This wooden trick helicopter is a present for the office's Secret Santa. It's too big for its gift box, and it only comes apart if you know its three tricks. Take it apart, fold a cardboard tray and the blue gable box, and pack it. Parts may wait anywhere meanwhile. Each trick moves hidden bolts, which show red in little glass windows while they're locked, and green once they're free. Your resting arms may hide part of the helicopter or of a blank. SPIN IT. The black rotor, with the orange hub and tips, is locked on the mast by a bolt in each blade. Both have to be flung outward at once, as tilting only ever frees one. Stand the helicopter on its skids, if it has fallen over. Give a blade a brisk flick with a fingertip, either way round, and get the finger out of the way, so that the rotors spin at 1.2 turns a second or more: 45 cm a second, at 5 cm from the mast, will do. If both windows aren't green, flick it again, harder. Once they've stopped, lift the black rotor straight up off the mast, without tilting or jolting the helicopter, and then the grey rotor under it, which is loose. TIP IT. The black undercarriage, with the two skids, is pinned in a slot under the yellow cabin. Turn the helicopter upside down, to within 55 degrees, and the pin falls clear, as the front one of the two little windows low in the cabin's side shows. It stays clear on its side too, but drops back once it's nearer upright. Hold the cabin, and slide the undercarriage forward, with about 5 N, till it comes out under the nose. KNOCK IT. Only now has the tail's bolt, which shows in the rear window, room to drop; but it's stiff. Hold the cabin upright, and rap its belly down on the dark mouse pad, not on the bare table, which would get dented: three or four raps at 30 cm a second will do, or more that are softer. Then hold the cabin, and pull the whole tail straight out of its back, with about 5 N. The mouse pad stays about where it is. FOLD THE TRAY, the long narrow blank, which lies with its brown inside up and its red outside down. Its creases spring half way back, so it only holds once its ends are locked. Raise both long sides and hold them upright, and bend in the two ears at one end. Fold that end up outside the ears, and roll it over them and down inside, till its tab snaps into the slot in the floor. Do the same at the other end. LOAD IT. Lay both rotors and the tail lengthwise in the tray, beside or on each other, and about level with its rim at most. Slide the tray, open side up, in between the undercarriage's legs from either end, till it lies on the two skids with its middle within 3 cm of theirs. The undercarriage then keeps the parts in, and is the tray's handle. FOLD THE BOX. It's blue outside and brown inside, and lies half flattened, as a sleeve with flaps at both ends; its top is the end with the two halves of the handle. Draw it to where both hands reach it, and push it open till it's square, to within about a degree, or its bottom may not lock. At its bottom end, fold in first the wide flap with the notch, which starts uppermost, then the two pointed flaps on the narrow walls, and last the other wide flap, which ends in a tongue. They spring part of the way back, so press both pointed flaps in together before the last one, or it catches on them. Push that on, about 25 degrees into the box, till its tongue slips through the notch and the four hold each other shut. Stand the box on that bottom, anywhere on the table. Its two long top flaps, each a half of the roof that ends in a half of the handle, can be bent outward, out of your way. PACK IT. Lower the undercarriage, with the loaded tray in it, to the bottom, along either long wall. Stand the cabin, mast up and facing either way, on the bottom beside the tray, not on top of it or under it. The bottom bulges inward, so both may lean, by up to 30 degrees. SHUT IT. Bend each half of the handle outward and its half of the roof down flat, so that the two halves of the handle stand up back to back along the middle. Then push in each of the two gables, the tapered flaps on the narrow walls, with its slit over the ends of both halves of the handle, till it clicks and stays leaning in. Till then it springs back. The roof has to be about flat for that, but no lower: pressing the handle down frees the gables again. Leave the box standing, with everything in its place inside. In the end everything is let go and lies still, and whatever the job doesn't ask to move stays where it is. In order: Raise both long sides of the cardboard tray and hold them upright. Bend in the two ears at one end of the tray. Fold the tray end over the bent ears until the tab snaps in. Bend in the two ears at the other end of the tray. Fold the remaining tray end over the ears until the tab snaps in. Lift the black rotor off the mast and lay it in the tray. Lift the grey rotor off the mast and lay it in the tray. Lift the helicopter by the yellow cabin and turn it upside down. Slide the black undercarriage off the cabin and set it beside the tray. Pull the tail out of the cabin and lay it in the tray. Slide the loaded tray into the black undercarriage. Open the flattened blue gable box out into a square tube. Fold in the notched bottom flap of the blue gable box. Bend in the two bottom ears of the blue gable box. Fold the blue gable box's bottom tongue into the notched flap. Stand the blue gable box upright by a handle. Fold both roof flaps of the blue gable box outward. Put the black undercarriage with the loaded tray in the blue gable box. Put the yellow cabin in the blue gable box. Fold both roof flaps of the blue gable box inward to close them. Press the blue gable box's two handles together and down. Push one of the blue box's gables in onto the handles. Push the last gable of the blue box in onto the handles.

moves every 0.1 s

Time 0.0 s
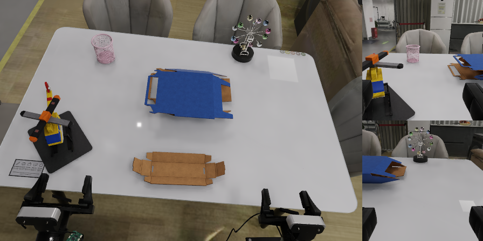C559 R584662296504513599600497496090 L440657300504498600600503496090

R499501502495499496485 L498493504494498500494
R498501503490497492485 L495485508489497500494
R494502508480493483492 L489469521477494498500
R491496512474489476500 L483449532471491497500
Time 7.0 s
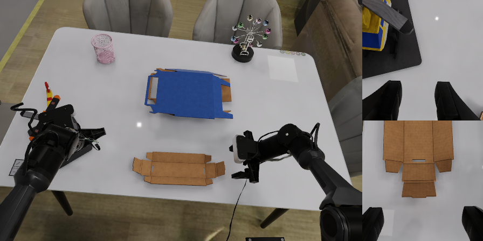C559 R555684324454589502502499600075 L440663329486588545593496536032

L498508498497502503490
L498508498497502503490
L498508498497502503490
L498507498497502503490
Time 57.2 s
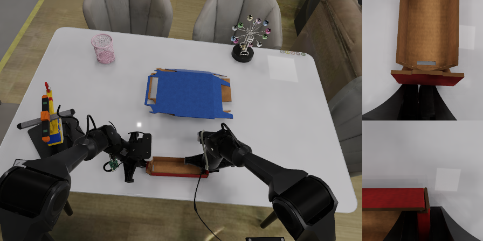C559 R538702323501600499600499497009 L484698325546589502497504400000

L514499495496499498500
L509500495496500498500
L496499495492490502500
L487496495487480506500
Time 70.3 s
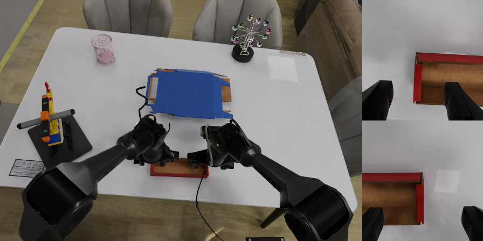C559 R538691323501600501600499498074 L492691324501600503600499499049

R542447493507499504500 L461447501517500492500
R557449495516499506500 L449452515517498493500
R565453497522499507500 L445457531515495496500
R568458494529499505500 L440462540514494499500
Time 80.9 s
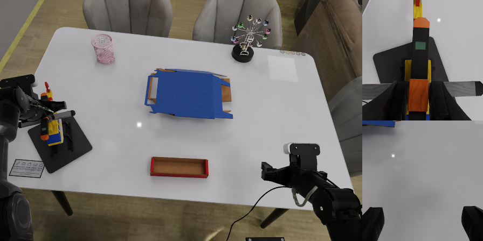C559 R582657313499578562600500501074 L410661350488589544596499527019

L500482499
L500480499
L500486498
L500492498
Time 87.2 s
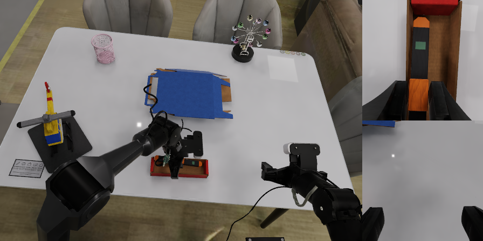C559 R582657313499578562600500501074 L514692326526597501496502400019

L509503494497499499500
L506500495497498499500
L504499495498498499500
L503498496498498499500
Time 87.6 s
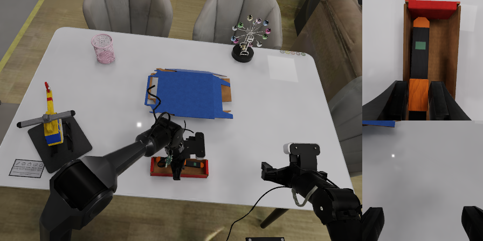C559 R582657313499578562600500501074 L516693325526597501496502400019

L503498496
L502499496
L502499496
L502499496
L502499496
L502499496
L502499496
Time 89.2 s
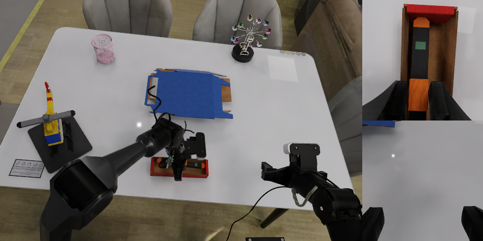C559 R582657313499578562600500501074 L516693325526596500498500400019

L499500499499500500540
L499500499499500500540
L499499500500500500540
L499500500500501501535
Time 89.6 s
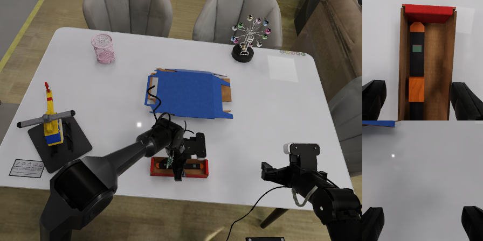C559 R582657313499578562600500501074 L516693324527596499498500400063

L499500500500501501522
L499499501500500500509
hold
hold
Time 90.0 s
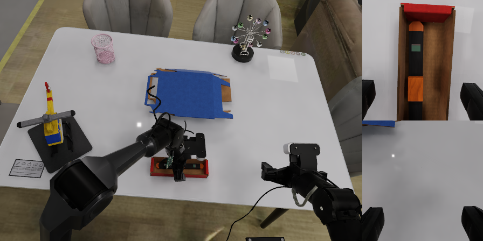C559 R582657313499578562600500501074 L516693324526596499498499400085

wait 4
L499478502503500499500
L498457502505499497500
L481447512504494496500
L465447523503490495500
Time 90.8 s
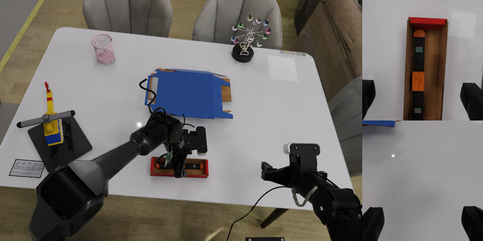C559 R582657313499578562600500501074 L515680325530595503500503400085

L445454534503485494500
L436457539504482492500
L431459537507481491500
L429461533509481490500
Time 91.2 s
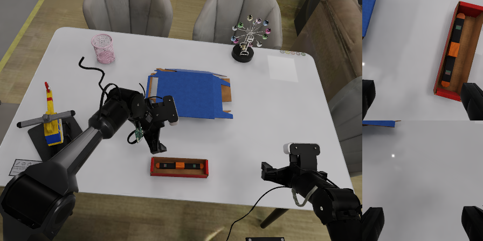C559 R582657313499578562600500501074 L494664339537592515522508403085

L426466528510480490500
L424469525510479490500
L421475521509478491500
L418479519509478492500
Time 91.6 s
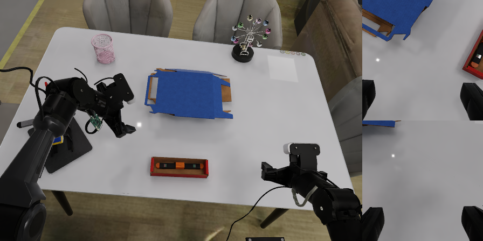C559 R582657313499578562600500501074 L471654346540586531543512411085

L416486514507478493500
L415492509506479493500
L415500501505480493500
L415506495503481492500
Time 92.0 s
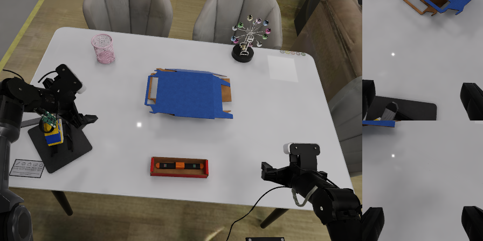C559 R582657313499578562600500501074 L438649349534580549567515428085

L418512488504482492500
L420516484506482492500
L432519482507484493500
L441518483508485495500
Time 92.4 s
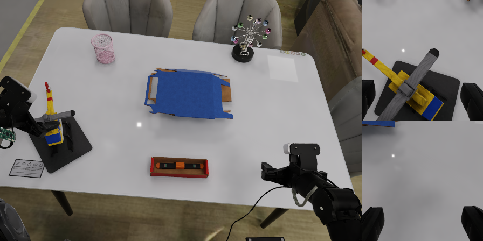C559 R582657313499578562600500501074 L412653342528576559581514443085

L458513489508488497500
L471510493507491497500
L485507499505494497500
L494505502503497497500
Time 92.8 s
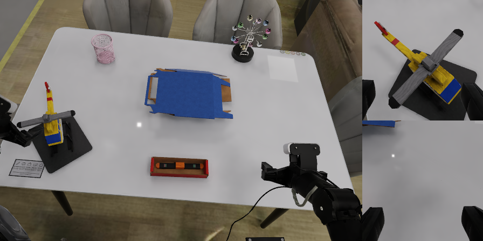C559 R582657313499578562600500501074 L403655339522572565586517452085

L498504504502498497500
L500504505501499496500
L500505505501499496500
L500505505501499496500
L500505505501499496500
L500505505501499496500
L500505505501499496500
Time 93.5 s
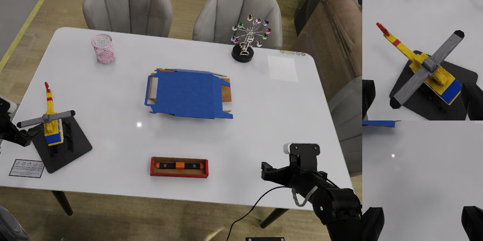C559 R582657313499578562600500501074 L403655339522572566586518452085

L500505504500499496500
L500506503500499497500
L500506503500499497500
L499506503500499497500
L499506503500499497500
L499506503500499497500
L500506503500499497500
L500506503500499497500
L500505503500499497500
L500505503500499497500
L499505503500499497500
L499505503500499497500
L499505503500499497500
L500505504500499497500
L500505503500499497500
L500505503500499497500
L502506507499500496500
L506508512499501495500
L513510521497504493500
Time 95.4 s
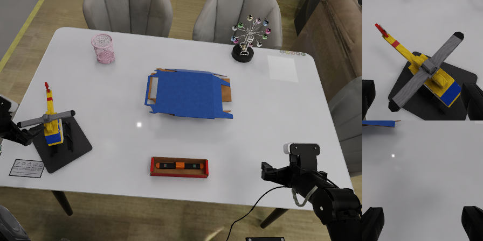C559 R582657313499578562600500501074 L404656341524572566586517451085

L519512529495506491500
L523512534494507490500
L526514534493508490500
L523515527494507491500
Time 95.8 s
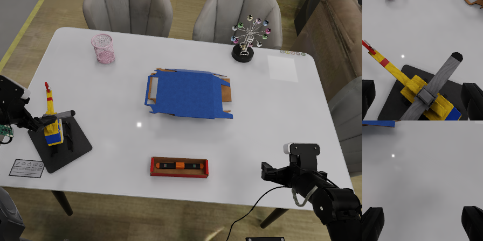C559 R582657313499578562600500501074 L410658351533573560583508445085

L519516520495505492500
L512518512496503494500
L509519508497502495500
L507519506498502496500
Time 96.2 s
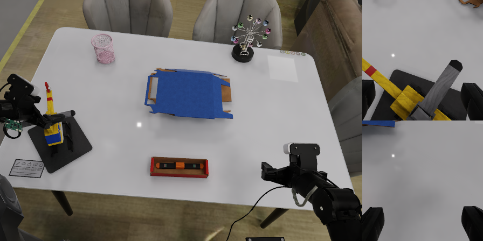C559 R582657313499578562600500501074 L413663354538574556581503442085

L506519505499501497500
L506515504500501497500
L505510503
L505506503
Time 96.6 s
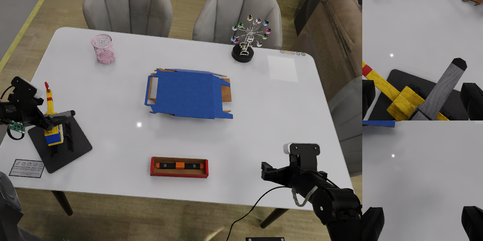C559 R582657313499578562600500501074 L413666355538574556581502441085

L505504502
L505504502
L505505502499501497500
L505505501499501497500
L505504502
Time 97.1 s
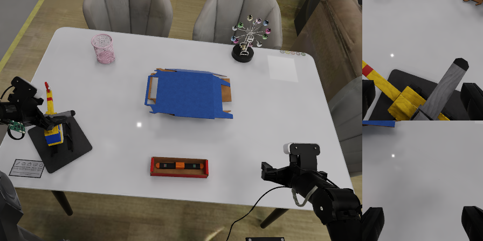C559 R582657313499578562600500501074 L413667355538574556581502442085

L505503502
L505503502
L505503501
L505503501
L505502501
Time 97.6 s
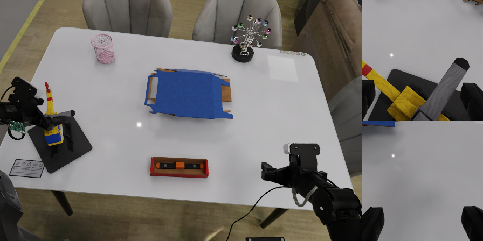C559 R582657313499578562600500501074 L413667355538574556581502442085

L505501501
L505502501
L505502501
L504501501
L504501501
L504501501
L504501501
L504501501
L504501501
L504500500
L503500500
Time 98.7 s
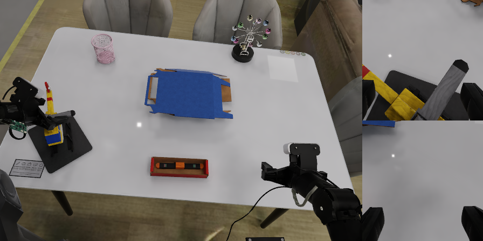C559 R582657313499578562600500501074 L414668356540573555581500441085

hold
L501500499500500500495
L501500499500500500495
L501500499500500500490
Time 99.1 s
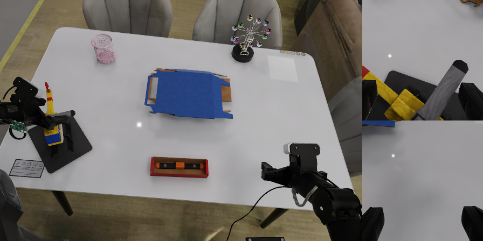C559 R582657313499578562600500501074 L414668356540573555581500441079

L501500499500500500490
L501500499500500500490
L501500499500500500490
L501500499500500500490
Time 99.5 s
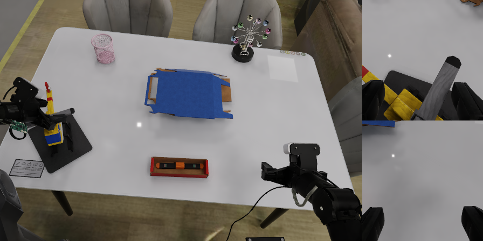C559 R582657313499578562600500501074 L414668355540573555581500441064

L501500500500500500490
L500499500500500500490
L500499500501500500490
L500499500501500500490
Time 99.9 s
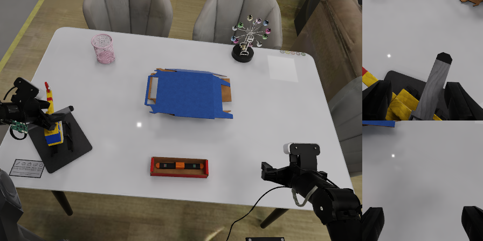C559 R582657313499578562600500501074 L414668355540573555581500441050

L499499500501500500490
L499498500500500500490
L498498500500500500490
L498498500500500500490
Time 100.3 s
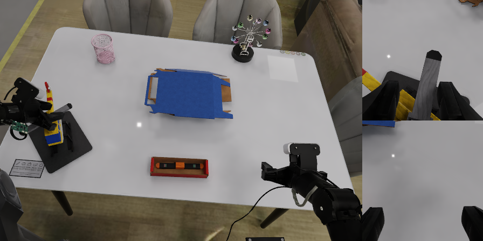C559 R582657313499578562600500501074 L415668355540573555581500441035

L498498500500500501490
L498498500500500501490
L498498500500500500490
L498498500500500500490
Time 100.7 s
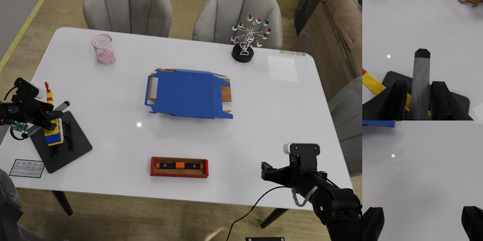C559 R582657313499578562600500501074 L415668355540573555581500441022

L498498500500500501490
L498498500500500501491
L498498500500500501495
L498498500500500501495
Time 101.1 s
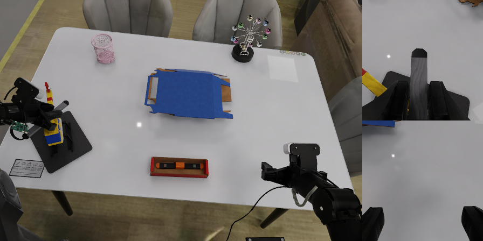C559 R582657313499578562600500501074 L415668355541573555581500441018

L498498500500500500495
L499498500500500500505
hold
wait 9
L499495500
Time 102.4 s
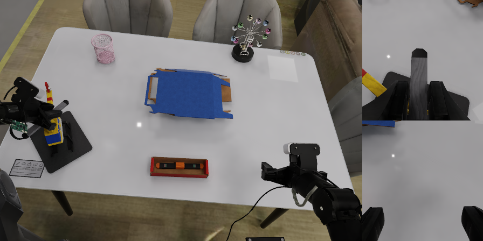C559 R582657313499578562600500501074 L415667355541573555581500441018

L500490500
L500486500
L500483500
L500480499501499501500
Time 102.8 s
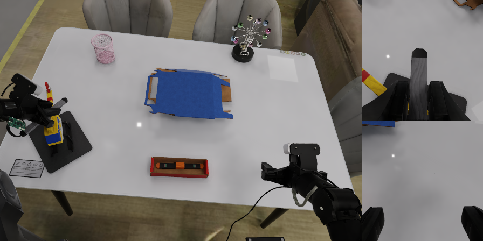C559 R582657313499578562600500501074 L415664356541573554580499441018

L500477499
L500483500
L500491500
L500497500
